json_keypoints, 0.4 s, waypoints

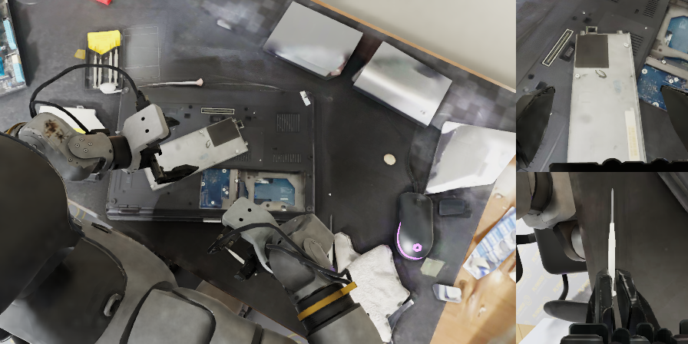R 107 -163 63, -26 34 -91, 90 -25 -35, 4. L 235 16 86, 59 -53 -61, -67 -74 0, 82. Camera 49 -197 765, 27 12 -95, 40 -92 0
{"right": {"points": [137.5, -202.8, 171.4, 95.7, -159.5, 66.9, 117.7, -165.5, 58.5]}, "left": {"points": [164.2, 80.0, 159.4, 201.0, -21.6, 86.6, 268.9, 54.2, 86.2]}}

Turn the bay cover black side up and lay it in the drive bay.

{"right": {"points": [137.3, -201.3, 162.2, 97.7, -158.4, 56.9, 115.8, -163.3, 50.0]}, "left": {"points": [163.2, 80.6, 151.2, 198.3, -19.9, 75.9, 266.3, 55.9, 75.2]}}
